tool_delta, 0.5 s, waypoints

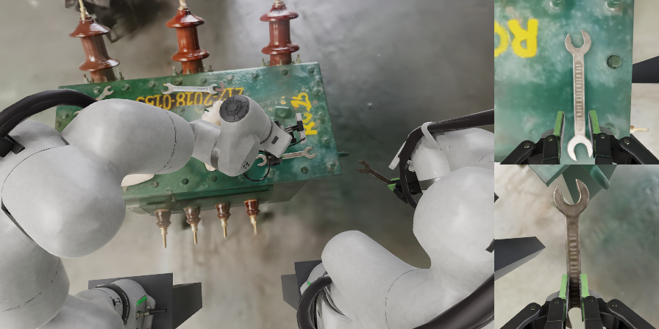R 442 903 247, -22 96 16, 57 0 82, 17. L 98 910 358, 37 93 8, 18 1 -98, 33. Camera 966, 0 95 33, 100 0 0

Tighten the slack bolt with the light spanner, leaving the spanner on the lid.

R668495546513500456483 L400519364502489490501
